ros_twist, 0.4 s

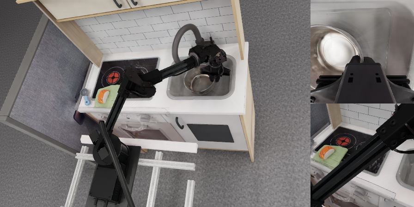R 324 -298 61, 0 16 -99, 1 -99 -16, 5. Camera -187 -507 914, 39 41 -83, 20 -91 -36

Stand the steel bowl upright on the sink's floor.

twist: {linear: {x: 0.001, y: -0.001, z: -0.007}, angular: {x: 0.01, y: 0.01, z: 0.00}}
gripper: {position: 0.000}
